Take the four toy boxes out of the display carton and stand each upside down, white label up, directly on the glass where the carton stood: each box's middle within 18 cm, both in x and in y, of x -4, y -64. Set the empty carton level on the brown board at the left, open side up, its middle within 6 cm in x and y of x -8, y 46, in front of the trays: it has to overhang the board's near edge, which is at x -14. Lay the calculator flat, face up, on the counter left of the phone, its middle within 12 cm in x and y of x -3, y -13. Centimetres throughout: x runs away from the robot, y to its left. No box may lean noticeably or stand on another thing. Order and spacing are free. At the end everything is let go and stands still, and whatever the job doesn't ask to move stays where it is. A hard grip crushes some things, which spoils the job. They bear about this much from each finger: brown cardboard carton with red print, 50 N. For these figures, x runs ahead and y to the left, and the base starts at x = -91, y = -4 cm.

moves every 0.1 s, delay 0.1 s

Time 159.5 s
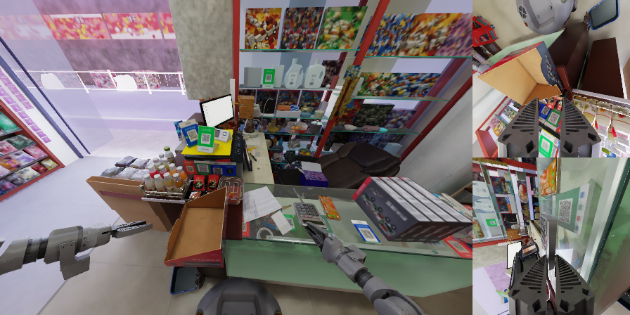C535 R594671337476537590499592462019e587592197 L407636322561557554421544543058e377530216 E500536

R504508493
R502506495
R501506496
R500505496
R499505496
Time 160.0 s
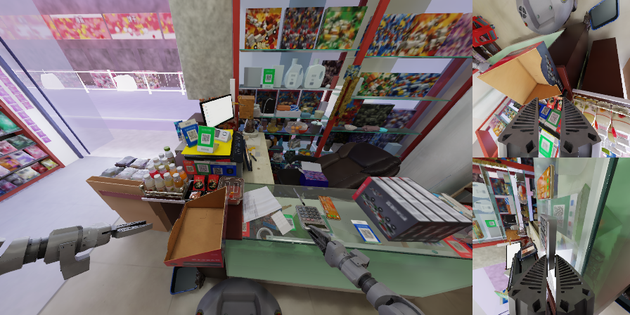C535 R597674335477537590499592461019e587592197 L407636322561557554421544543058e377530216 E500536

R499505497
R498503498
R498503498
R498503498
R498504498
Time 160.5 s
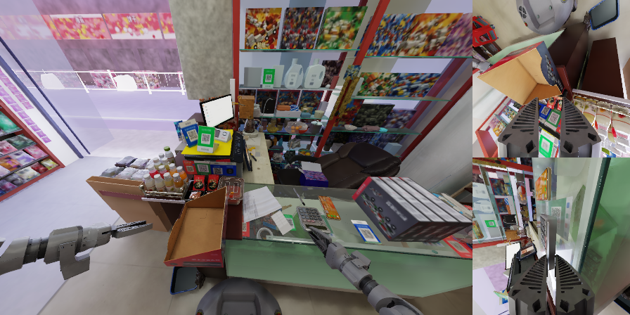C535 R598676334476537590499592461019e588592198 L407636322561557554421544543058e377530216 E500536

R498504498
R497504498
R497503498
R498502498
R498503498
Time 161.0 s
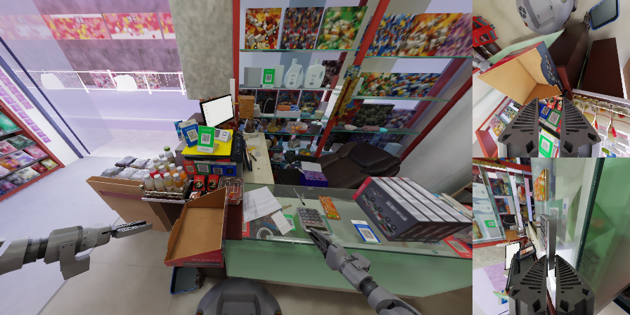C535 R599677333476537590499592461019e588593199 L407636322561557554421544543058e377530216 E500536

R497503498
R497503498
R497502499
R497503499
R497503499
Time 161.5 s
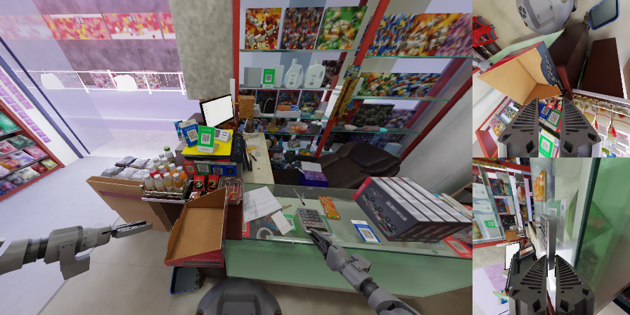C535 R599678333476537590499592461019e588593199 L407636322561557554421544543058e377530216 E500536

R497504499
R497504498
R496505498
R496504497
R497504497
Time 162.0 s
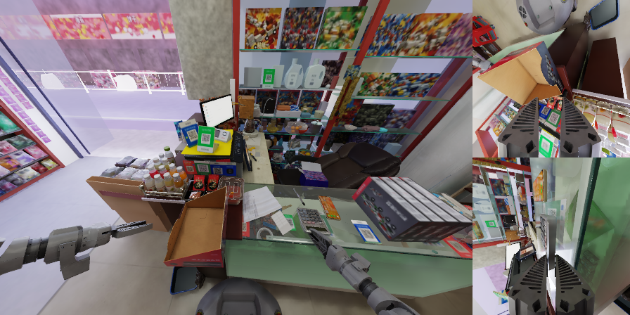C535 R599679333476537590499593462019e588593200 L407636322561557554421544543058e377530216 E500536

R497504497
R497504497
R497503498
R497503498
R497503498
R497503498
R497503498
R497503498
R497503498
R497503498
R497503498
R497503498
R497503498499499501516
R497503498499499501516
R499503498499499500515
R500500500500500500505
hold
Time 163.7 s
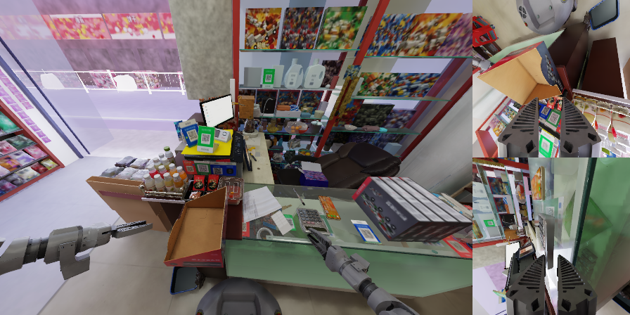C535 R598679333475537589499592461031e588593200 L407636322561557554421544543058e377530216 E500536

hold
R502498496
R503495492
R505494488
R505493486
R505493488
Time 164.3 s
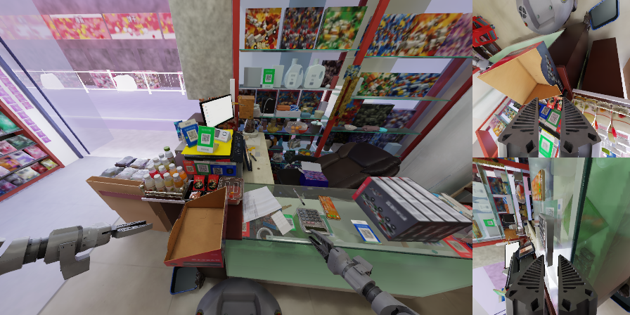C535 R599678329475538589499592461034e589591198 L407636322561557554421544543058e377530216 E500536

R506491489
R507488490
R507488489
R506488489
R506488489
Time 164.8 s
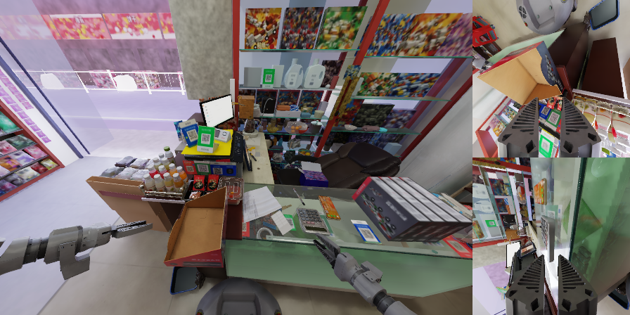C535 R601675324475538589499592461034e590588193 L407636322561557554421544543058e377530216 E500536

R506488490
R506487491
R507486491
R507487491
R506487490
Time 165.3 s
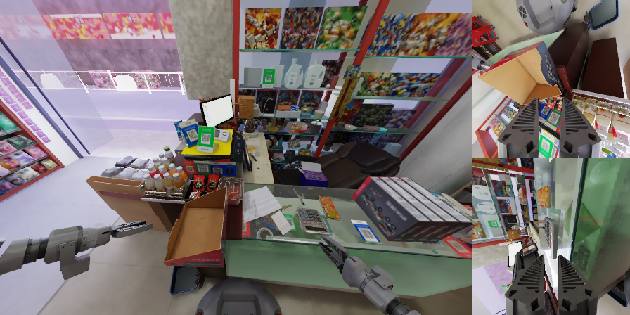C535 R604669319475538589499592461034e591583188 L407636322561557554421544543058e377530216 E500536

R506487491
R505489492
R503493496
R502496499
R502497501
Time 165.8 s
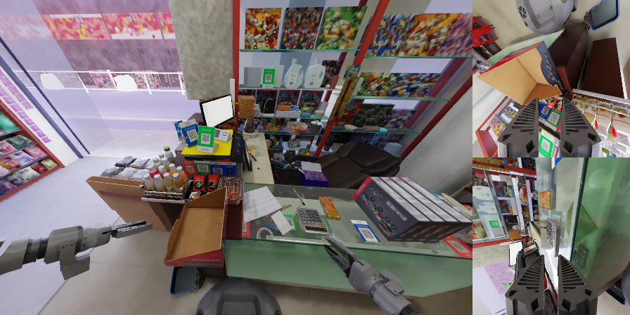C535 R605666316475538589499592461034e591580185 L407636322561557554421544543058e377530216 E500536

R502497501
R502497501
R502497501
R502497501
R501498501
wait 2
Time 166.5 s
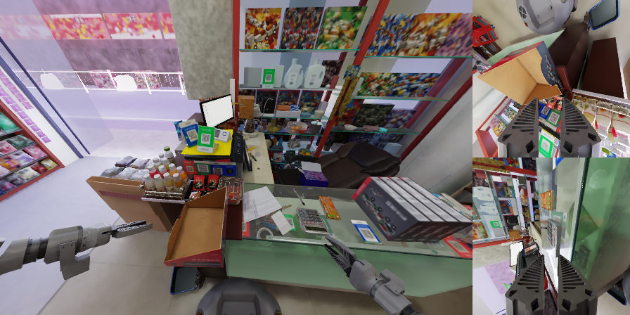C535 R605665316475537589498592461034e592580185 L407636322561557554421544543058e377530216 E500536

hold
hold
hold
hold
hold
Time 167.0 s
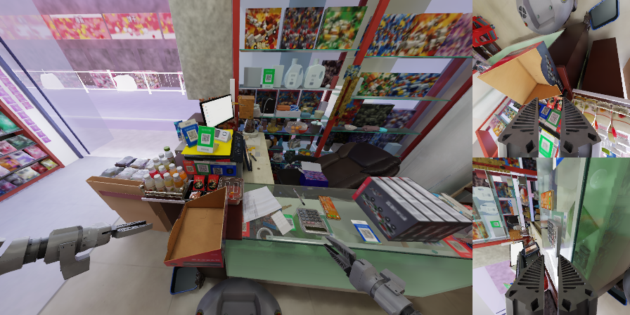C535 R605665316475537589498592461034e592580185 L407636322561557554421544543058e377530216 E500536

hold
hold
hold
hold
hold
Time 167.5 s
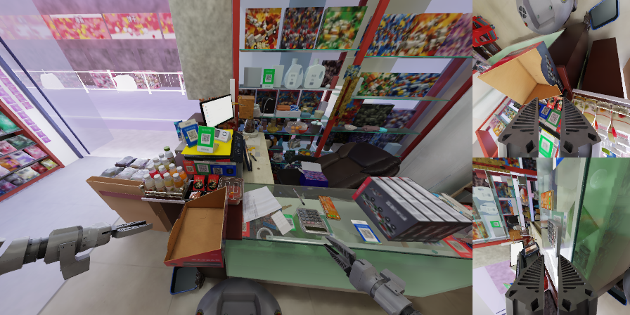C535 R605665316475537589498592461034e592580185 L407636322561557554421544543058e377530216 E500536

done
